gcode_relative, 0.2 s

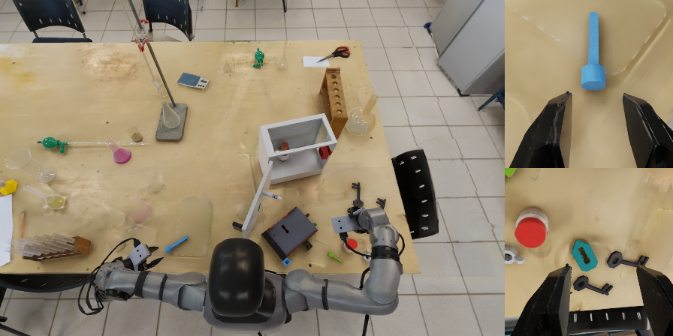R 223 -346 166, 26 -2 -96, 94 21 25, 49. L 130 326 40, 45 -60 -66, -81 -59 -1, 37. Camera -12 -25 1024, 44 1 -90, 0 -100 -1

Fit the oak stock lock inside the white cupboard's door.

T1 G91 G1 X0.4 Y0.1 Z0.3 A0.0 B0.0 C0.2 S50.3
T2 G91 G1 X0.3 Y-0.1 Z0.1 A-0.1 B0.0 C-0.2 S37.5
